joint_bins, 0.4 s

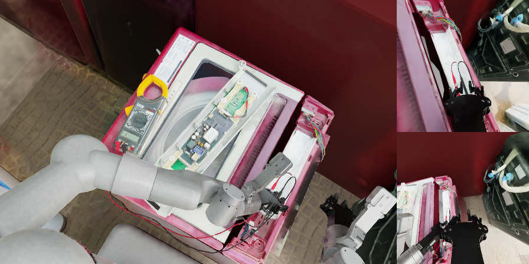R joints 3 79 -15 -114 110 28 -37, 479 -350 101, 69 5 -72, -10 -98 -17, 20. L joints -58 -8 93 -66 -111 11 47, 447 -226 -37, 47 -43 -77, -32 -90 31, 17. Camera 180 -137 1134, 26 16 -95, 49 -87 -1

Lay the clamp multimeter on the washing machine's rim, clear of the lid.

128 128 128 128 128 128 128 76 113 137 113 100 113 136 153 65
